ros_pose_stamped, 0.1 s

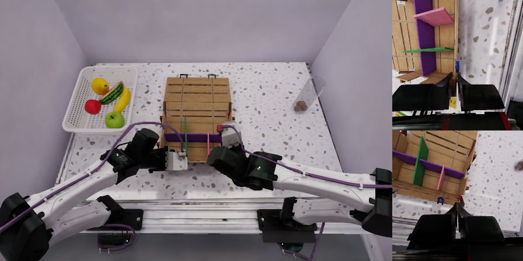R 190 -103 144, 78 7 -63, 22 -96 17, 0. L 196 118 78, 29 -60 -74, -94 -3 -35, 13. Camera -118 14 850, 50 0 -87, 0 -100 0
right_pose: {position: {x: 0.1904, y: -0.1027, z: 0.1442}, orientation: {x: 0.891, y: 0.141, z: 0.430, w: 0.030}}
right_gripper: {position: 0.0000}
left_pose: {position: {x: 0.1962, y: 0.1178, z: 0.0778}, orientation: {x: 0.629, y: -0.690, z: 0.344, w: 0.101}}
left_gripper: {position: 0.0129}

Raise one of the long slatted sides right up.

right_pose: {position: {x: 0.1905, y: -0.1026, z: 0.1443}, orientation: {x: 0.891, y: 0.140, z: 0.431, w: 0.030}}
left_pose: {position: {x: 0.2097, y: 0.1101, z: 0.0950}, orientation: {x: 0.640, y: -0.685, z: 0.286, w: 0.200}}
left_gripper: {position: 0.0124}
